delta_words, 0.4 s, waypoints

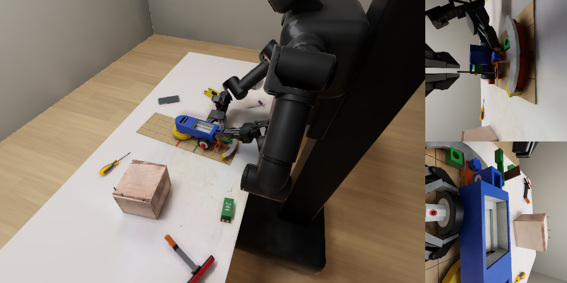R -1 814 829, -33 48 -81, -91 5 41, 72. L 72 703 713, -83 40 38, -42 -2 -91, 9. Camera 851, 0 73 68, 100 0 0

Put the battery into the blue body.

R right 0 tipaway 0 close 41 L right 15 up 6 near 9 tipaway 0 close 1
